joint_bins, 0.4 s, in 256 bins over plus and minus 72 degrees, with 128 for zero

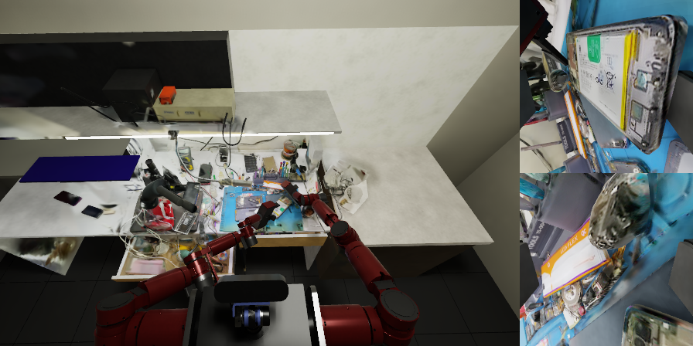R joints -26 96 143 5 -51 13 53, 730 -195 56, 72 19 -67, -45 -61 -65, 77. L joints -130 -127 146 -25 9 24 59, 582 -104 57, 57 -58 -58, -41 41 -82, 78. Camera -70 -20 1186, 64 -1 -77, -2 -100 -1

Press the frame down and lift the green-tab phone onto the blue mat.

128 128 128 128 128 128 128 255 135 131 126 119 147 125 117 198
